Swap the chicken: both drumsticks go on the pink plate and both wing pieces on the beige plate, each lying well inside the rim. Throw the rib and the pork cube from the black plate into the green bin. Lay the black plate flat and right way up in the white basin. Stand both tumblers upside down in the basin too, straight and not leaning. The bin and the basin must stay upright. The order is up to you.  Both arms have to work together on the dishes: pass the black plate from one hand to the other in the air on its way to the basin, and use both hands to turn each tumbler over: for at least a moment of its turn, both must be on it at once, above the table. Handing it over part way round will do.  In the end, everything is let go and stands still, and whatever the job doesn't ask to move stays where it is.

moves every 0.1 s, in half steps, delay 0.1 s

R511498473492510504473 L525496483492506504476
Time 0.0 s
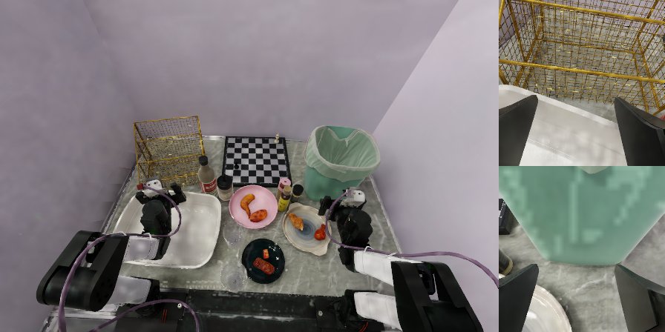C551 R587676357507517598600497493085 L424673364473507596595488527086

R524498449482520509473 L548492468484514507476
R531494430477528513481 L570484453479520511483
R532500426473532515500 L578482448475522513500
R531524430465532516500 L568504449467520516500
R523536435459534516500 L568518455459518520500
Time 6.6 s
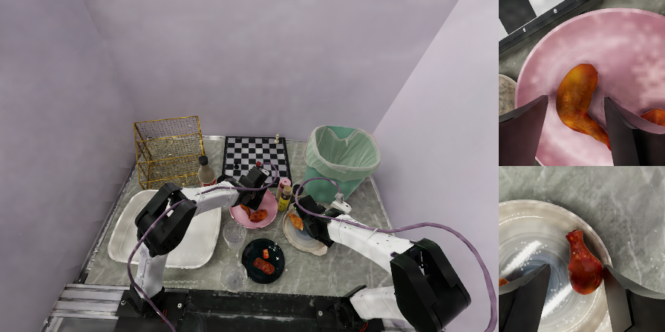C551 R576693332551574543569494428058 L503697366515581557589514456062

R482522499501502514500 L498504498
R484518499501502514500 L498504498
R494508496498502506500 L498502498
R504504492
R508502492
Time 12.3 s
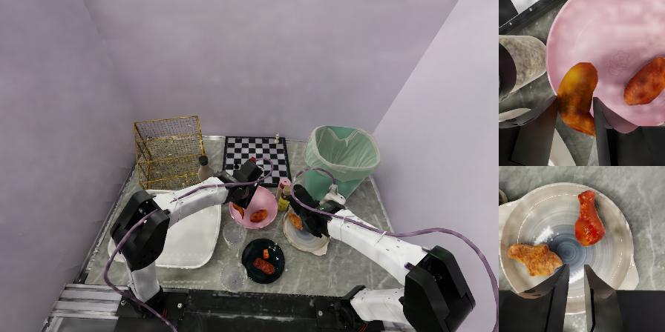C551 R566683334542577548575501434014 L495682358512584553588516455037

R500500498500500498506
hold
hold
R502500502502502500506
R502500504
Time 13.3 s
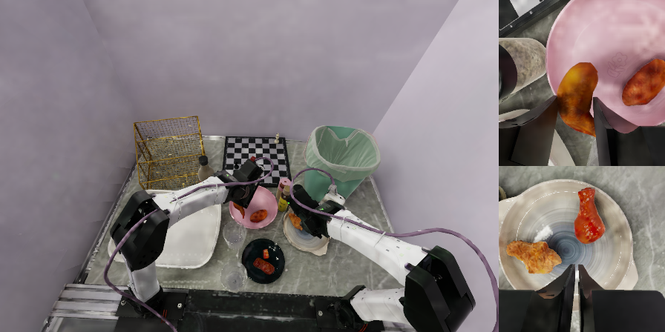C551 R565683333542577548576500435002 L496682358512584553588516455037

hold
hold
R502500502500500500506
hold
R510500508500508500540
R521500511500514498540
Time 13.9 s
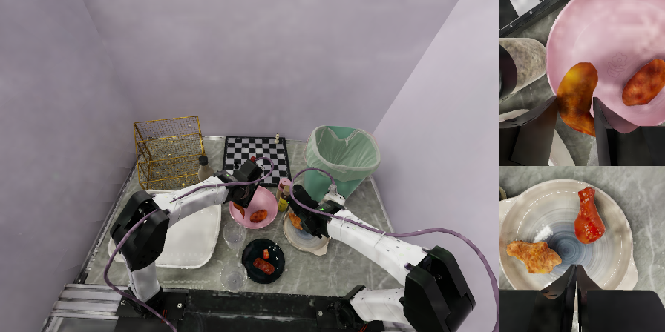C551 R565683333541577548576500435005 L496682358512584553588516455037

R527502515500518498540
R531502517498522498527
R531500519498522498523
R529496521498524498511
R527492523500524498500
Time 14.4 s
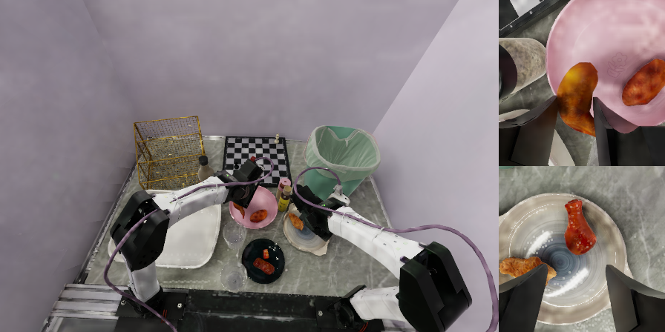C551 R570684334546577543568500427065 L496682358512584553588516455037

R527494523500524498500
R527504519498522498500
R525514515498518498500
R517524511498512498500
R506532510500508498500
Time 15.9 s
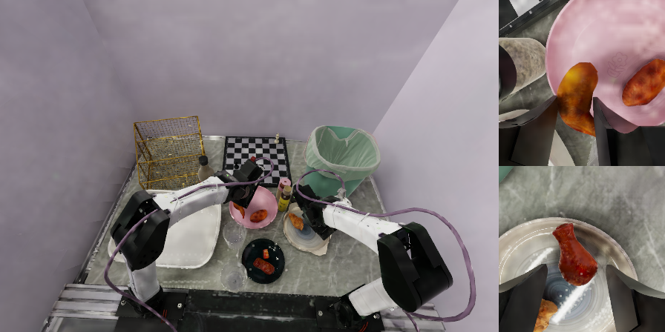C551 R575694338552578536557500418065 L496682358512584553588516455037

R504518502
R504512502
R506508500
R506508498
R506508498
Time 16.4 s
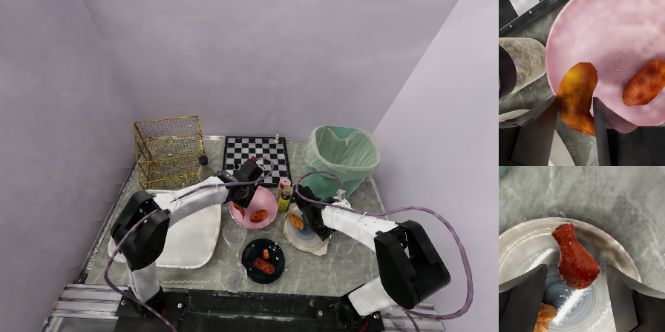C551 R575695338552577536557500418065 L496682358512584553588516455037

R506508498
R504506498498500498460
R504502500500500498460
R502500500500500500460
R502498502500500500461
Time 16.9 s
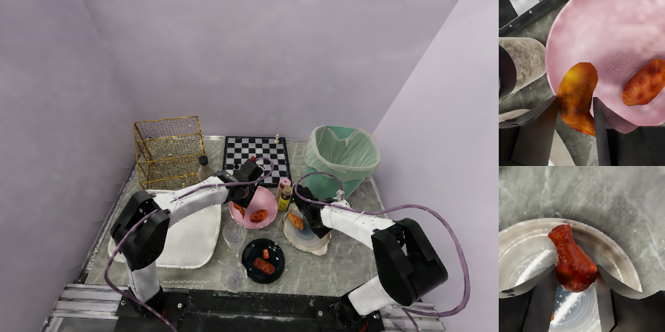C551 R575696338553577535557498418039 L496682358512584553588516455037

R502498502500500500461
R502498500500500500461
R500498500
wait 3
R498470500500500500506 L484474499
R494440500 L470448497
R482414501 L450412492
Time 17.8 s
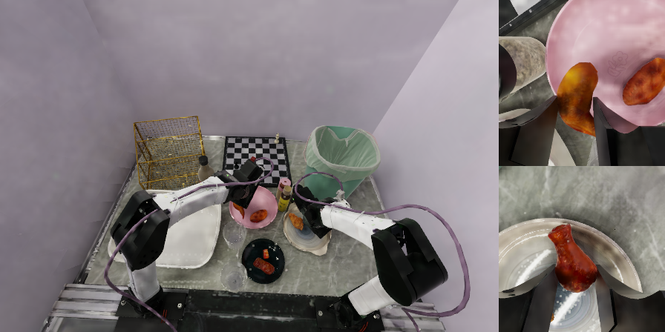C551 R576696338553577534556498417039 L495682358512585552588516454037

R468394504504496502500 L434376493
R454412496504486502500 L432362491506500498500
R443440483500474500500 L435366489506502498500
R439464475498466498500 L443392481
R433472477498462500500 L439414473
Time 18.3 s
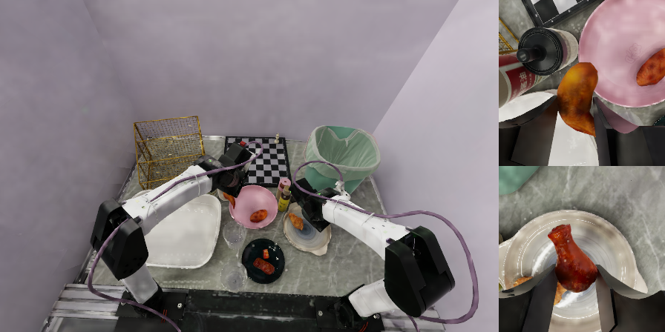C551 R570684339551577538561499421040 L486663359512583554589516456037

R427474481500460502500 L434420469496504502500
R425476484500458502500 L432418467
R421478484500456502500 L428418457
R419480484500456502500 L425426450
R417480488500456504500 L427438443
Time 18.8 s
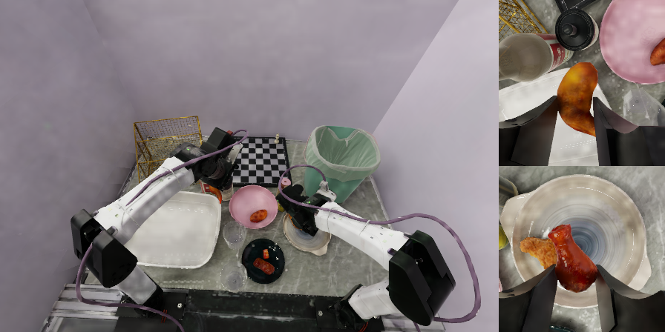C551 R559682335543577547577496436040 L475650356510585552588516456037

R416478492502456506500 L429466435
R414478498502456508500 L432496425
R412478500502456510500 L436524421
R408478506502454510500 L446544423
R404478511501452512500 L457554430
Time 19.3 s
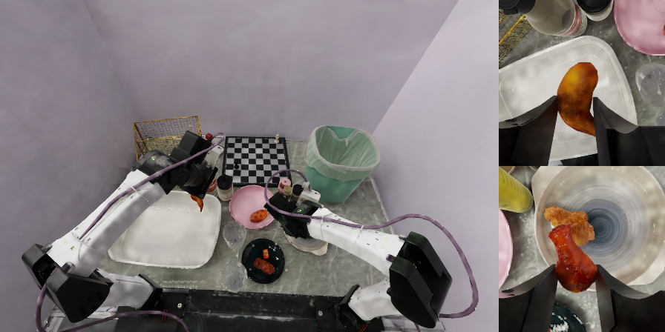C551 R549682333534576555589494455040 L463646344511584553588516456037

R405480515501454512500 L465558438
R399484523498448510500 L471560445
R391488527498440508500 L478560451506502496500
R407490523498450510500 L488542469506502496500
R403488531498446510500 L493536476506502496500
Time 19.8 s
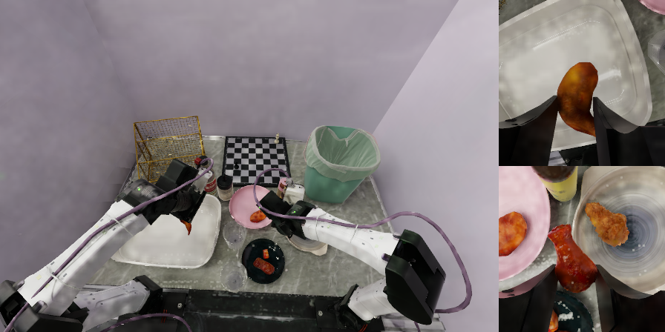C551 R538681337519577561597494477040 L455657331510586550588516455037

R400486541499442512500 L495530484508500496500
R391486559499436512500 L495530486506500496500
R391486571501432512500 L498520490
R396484581501430512500 L504508500506502496500
R400482587503430514500 L506508502
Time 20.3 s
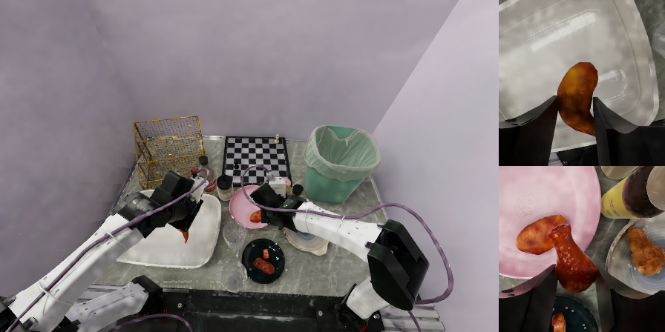C551 R526683345502579561600494505040 L453661328510585552588516455037

R413478566503442514500 L504510500
R413478564505440514500 L502510498
R409478566505438514500 L502508498
R417476558505448514500
R419488558505446516500
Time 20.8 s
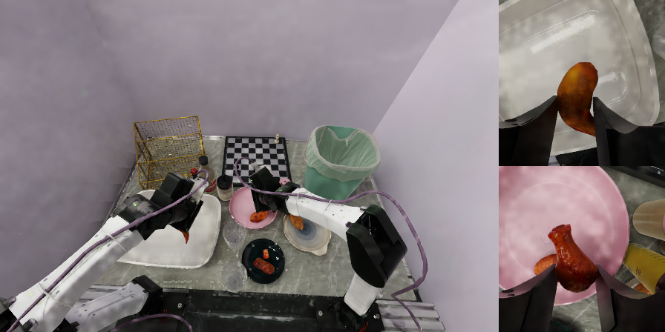C551 R518684357485581557594495533040 L453662328511584553588516455037

R426496552505446514500
R430494541505454516500
R437504531507466516500
R443506519507474516500
R447506517509480516500
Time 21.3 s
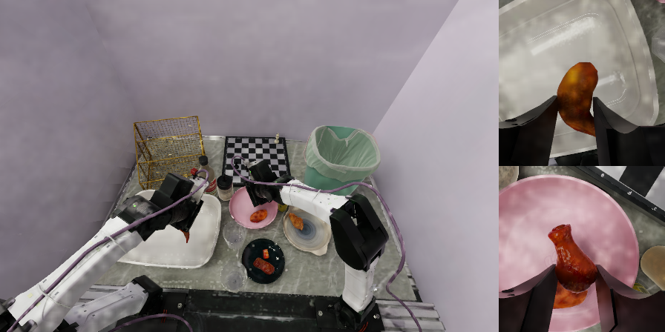C551 R513689364475582552587496549040 L454662328512584553588516455037

R453512512507484516500
R458510508505486514500
R462510504505486514500
R462510502505486512500
R464512500503486512500
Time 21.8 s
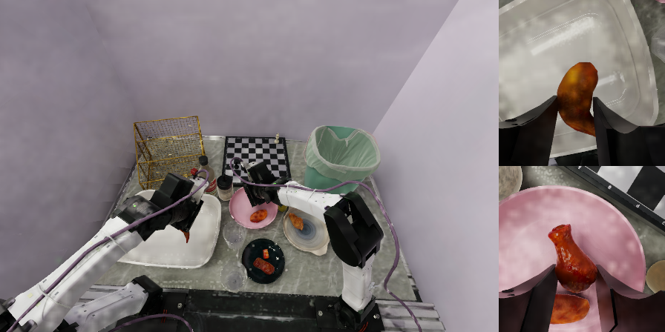C551 R511692366472580553586496551040 L454662328512584553588516455037

R464512500503486512500
R466512500503488512500
R466510498503488512500
R466504498503488512500
R466498500503488512500
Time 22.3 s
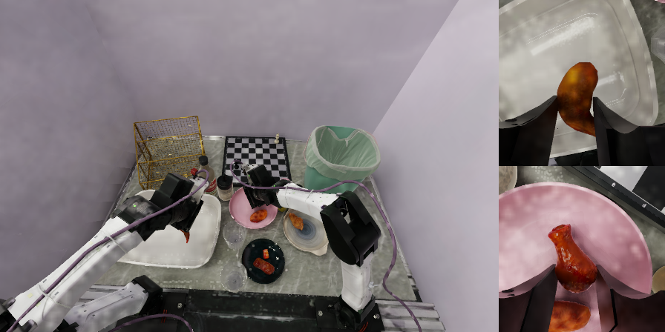C551 R511696366472580552586496551040 L454662328512584553588516455037

R466494500503488512500
R466494500503488512500
R466494500503488512516
R472496499502490510516
R478498497500492508513
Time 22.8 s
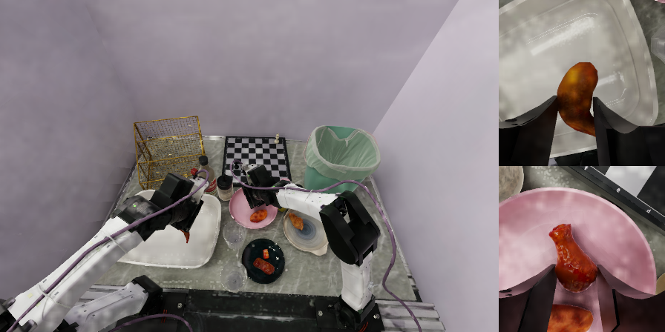C551 R509695367469579553585498553048 L454662328512584553588516455037

R486500495500494504500
R494504494
R498504494
R500504494
R500502496
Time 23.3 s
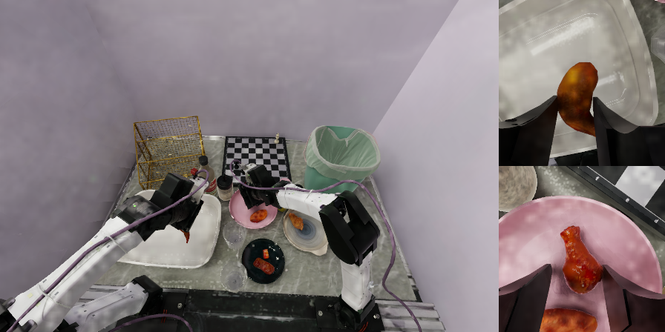C551 R507695367465578552583501555055 L454662328512584553588516455037

R500502496
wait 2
R500474498
R500446498
R500426494500498498511
R498404494502496500511
R496402492504480500508
R497408488504466500500
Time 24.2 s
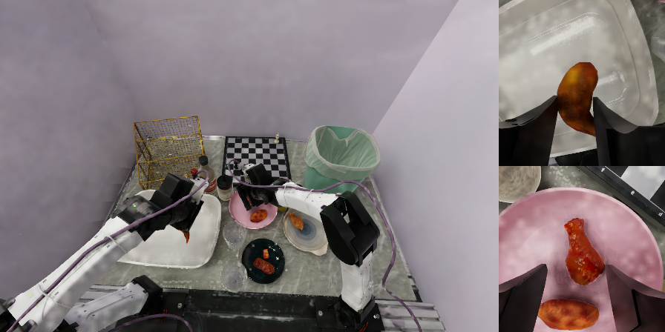C551 R507693365466581549582500557066 L454662328512584553588516455037

R495422484504454498500
R497434482504448496500
R501440480502446496500
R503438480502446496500
R505436482504446498500
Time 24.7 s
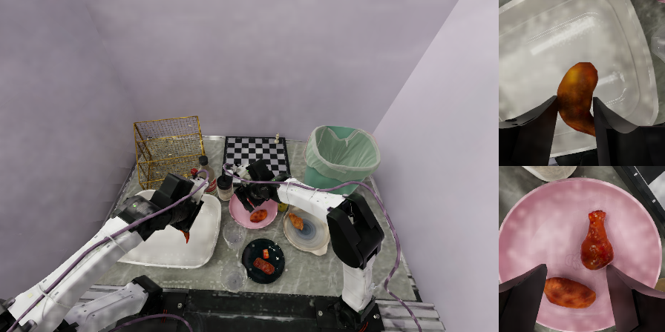C551 R506689360459584536564498577066 L454662328512584553588516455037

R505436480504444498500
R509440482504444498500
R513440483502444498500
R515442485502446498500
R521450485500446498500
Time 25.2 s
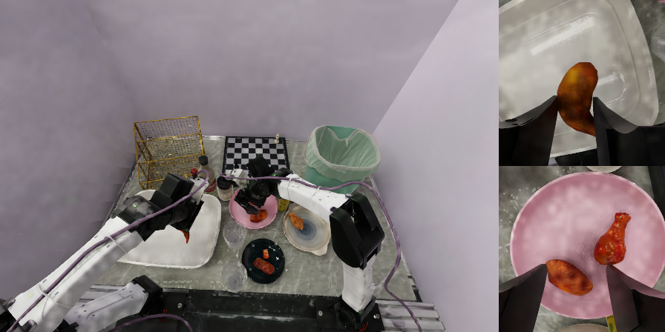C551 R505685355453586520534496594066 L454662328512584553588516455037

R525460483498444496500
R529468481496444494500
R531476482494444494500
R533488480492444492500
R539494478490444490500
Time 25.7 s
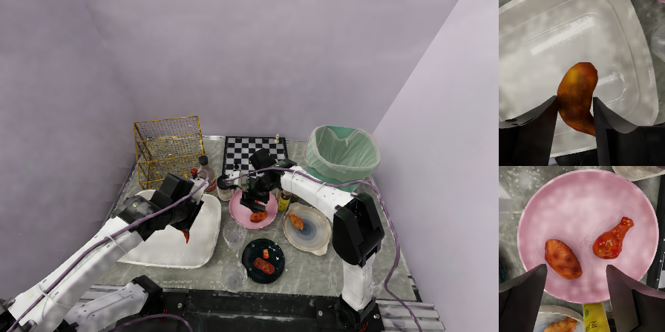C551 R508680353452588506502494600066 L454662328512584553588516455037

R541494478490444490500
R533488482492458494500
R531486482492464496500
R531486482492466496500
R531486484490466496500
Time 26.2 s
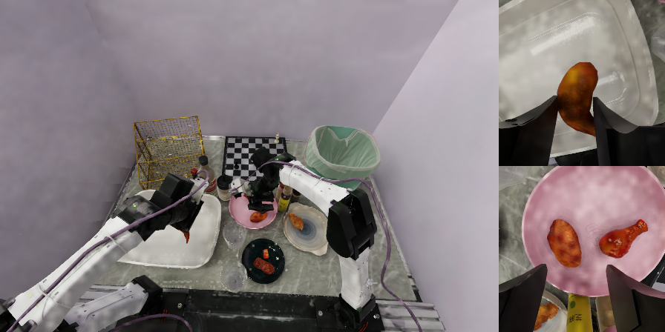C551 R512682351458591492473497596066 L454662328512584553588516455037

R531486486490466496500
R533488484490466496500
R531486482490472496500
R525486485490482498500
R521484487490490500500
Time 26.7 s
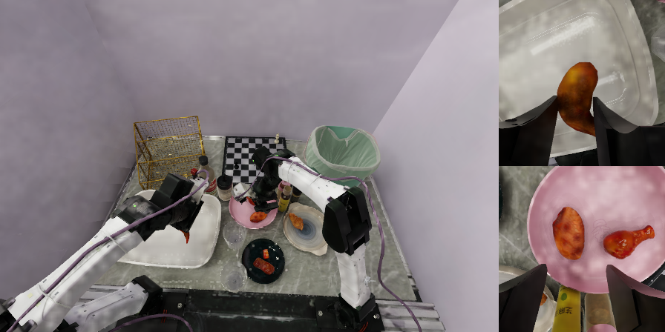C551 R515682350464592483454498589066 L454662328512584553588516455037

R518484491490498500500
R516484493490500500500
R514484493492502502500
R514486493492504502500
R514488491492504502500
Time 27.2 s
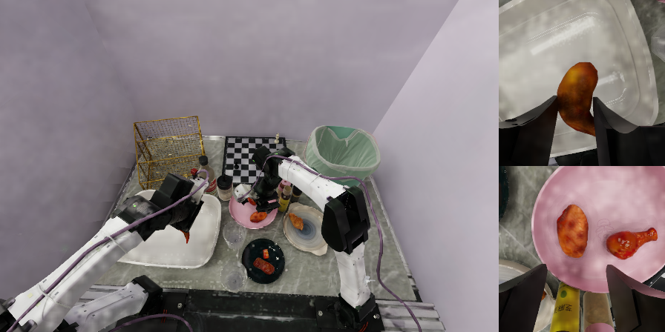C551 R516681350465592481450499587066 L454662328512584553588516455037

R508488492494502500500
R502488494
R496490496
hold
hold
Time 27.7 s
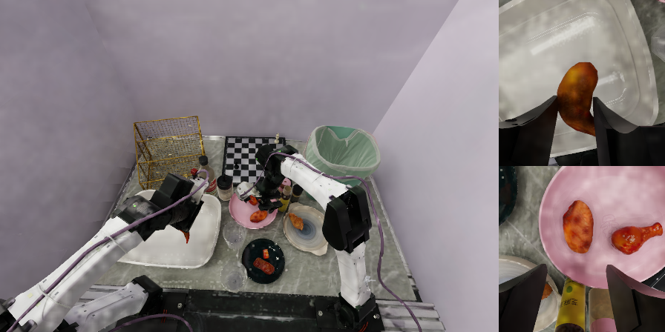C551 R518680349465591478452502588066 L454662328512584553588516455037

hold
hold
R486520499500500500495
R472540495500502500495
R464558492
R459572486
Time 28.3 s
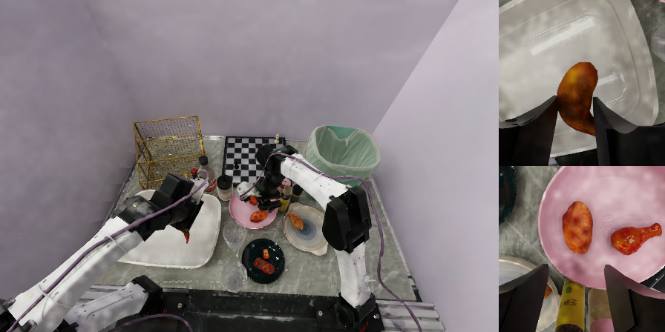C551 R517680349464591479452501588061 L454662328512584553588516455037

R465566484
R477560489
R486550493
R492550492
R492544490
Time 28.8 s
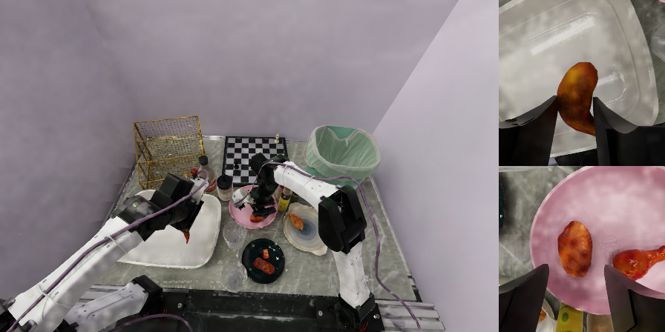C551 R513689347464591478451502587061 L454662328512584553588516455037

R492540490
R492536490
R494536490
R493536488
R493536486
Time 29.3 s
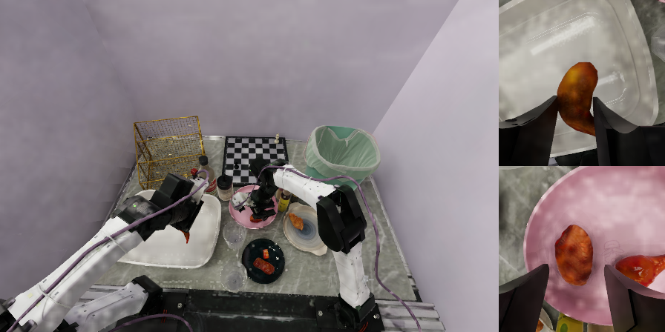C551 R513693347464591479452501588061 L454662328512584553588516455037

R493530486
R493526488
R493522488
R495522488
R495522486
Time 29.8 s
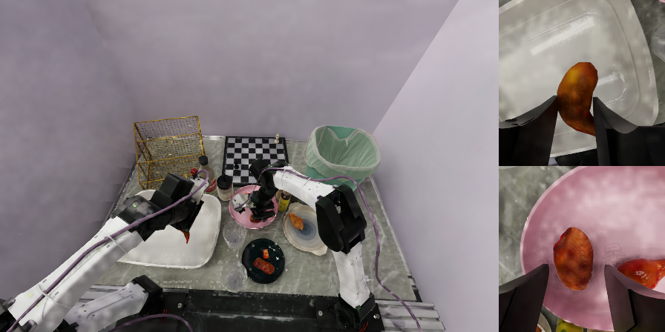C551 R513695347464591479452500588061 L454662328512584553588516455037

R495522486
R495518488
R498512494
R500506498
hold
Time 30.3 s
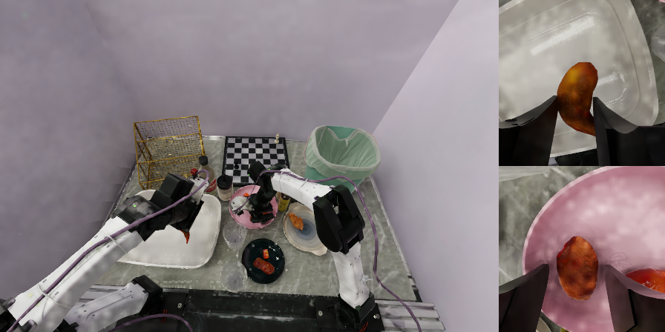C551 R512697346464591478452502588061 L454662328512584553588516455037

hold
R502500500502500500460
R502500500502500500460
R502498500502500500460
R502498500502500500460
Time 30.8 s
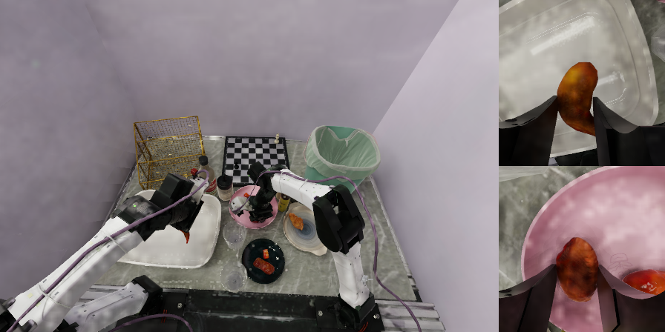C551 R512698346464591478453502588042 L454662328512584553588516455037

R502498500500498500460
R502498500500498500460
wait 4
R500470504500500500506
R498442508
R508408504502502502500
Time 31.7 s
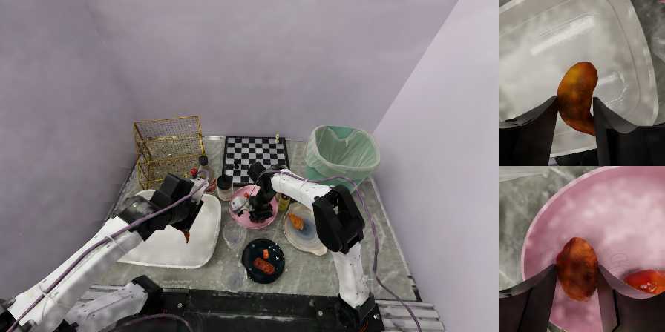C551 R512697345465591478453503588042 L454662328512584553588516455037

R516378501504504502500
R541388480504508502500
R560398465504514502500
R566418461504516504500
R578442456502520502500
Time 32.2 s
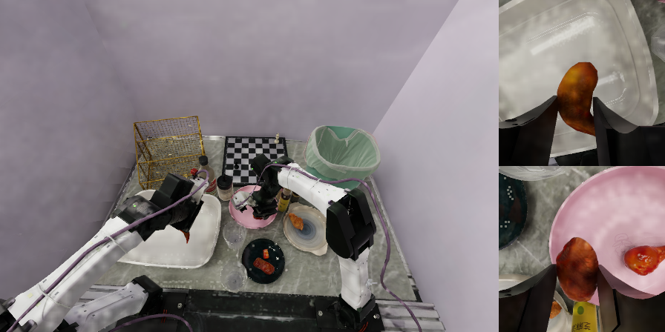C551 R516683342464591479454502589043 L454662328512584553588516455037

R576458460502520500500
R570466463502520500500
R571468473504520502500
R577472476506522504500
R577480480504522502500
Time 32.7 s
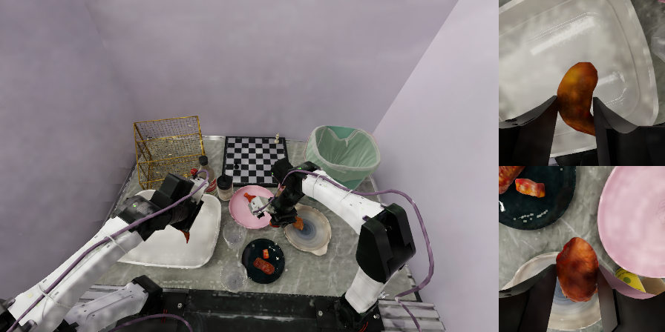C551 R531678332463591481462504593043 L454662328512584553588516455037

R579490486506520502500
R578498494506518504500
R574506496506516502500
R578510500508516504500
R574512504510512504500
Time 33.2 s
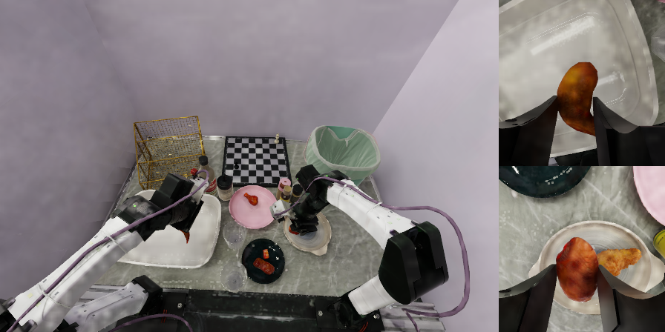C551 R548679327461591485476506597043 L454662328512584553588516455037

R570512507510510504500
R563524509510508504500
R553534509510506504500
R537530510510504504500
R521528515510500504500
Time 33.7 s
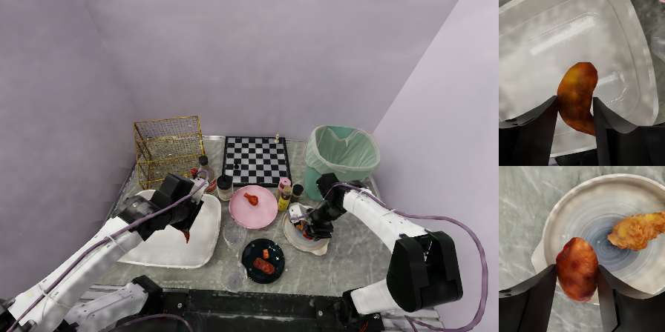C551 R561686325460591488485506599043 L454662328512584553588516455037

R509524522512498503500
R503528520510498504500
R503528516508498502500
R501520516506500502500
R501518516
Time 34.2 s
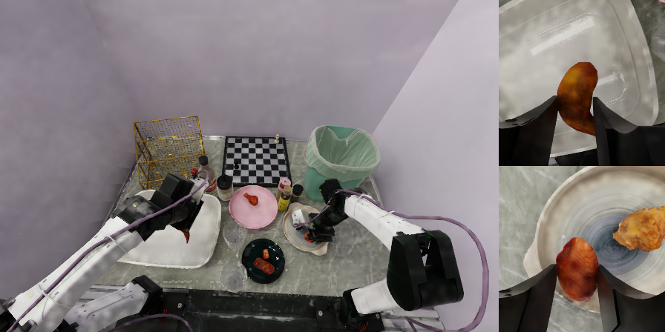C551 R563692325459591491485503599043 L454662328512584553588516455037

R503518516
R503520512
R502522510
R502520510
R503516512
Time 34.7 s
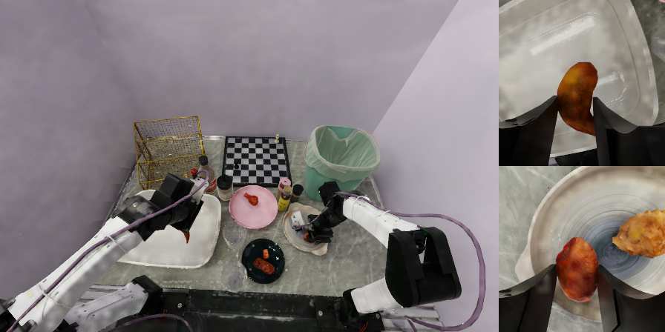C551 R563695325459591492485502599043 L454662328512584553588516455037

R503510512
R503504512
R502502510
R502502508
R502502508502500502514
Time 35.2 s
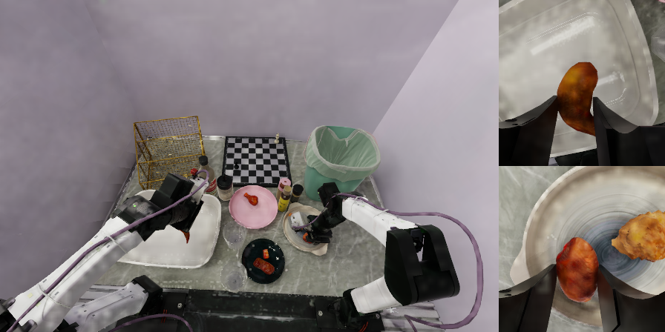C551 R563697326459591492485502599043 L454662328512584553588516455037

R502500506502500502513
R500498506502500502510
R498498502
R496498502
R496498502
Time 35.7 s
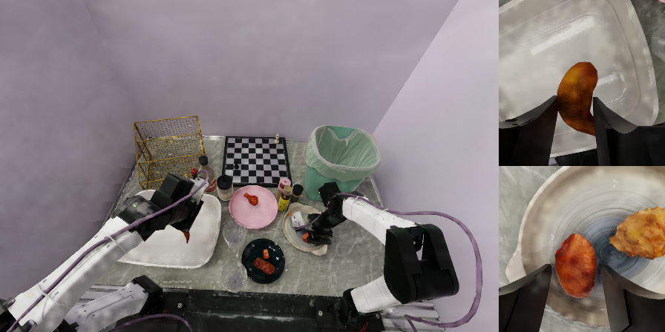C551 R563697327459591493485501599055 L454662328512584553588516455037

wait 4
R500472502
R500446502
R498424504500500500516
R496412504500502500516
R494426498502514508512
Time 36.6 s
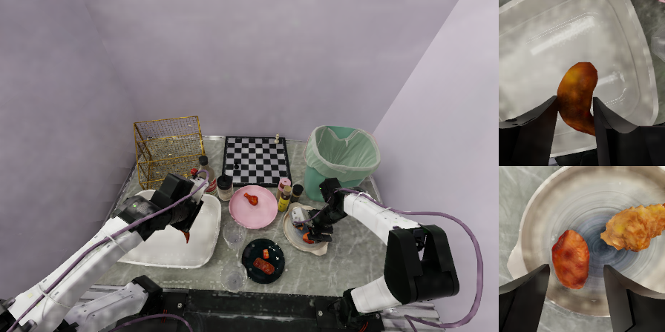C551 R563691329458591493485500599065 L454662328512584553588516455037

R494444494501528516500
R492460492501538522500
R488466499499546526500
R484474503501548528500
R480478509501548530500
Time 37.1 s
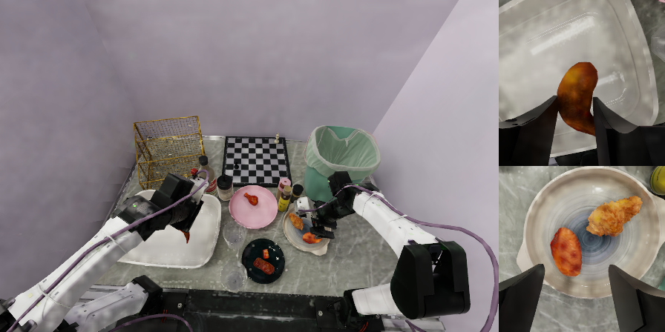C551 R561682331450586503500497600071 L454662328512584553588516455037

R479480515503550530500
R477478521505550530500
R475480525508550532500
R477480529510550532500
R483482527507538524500
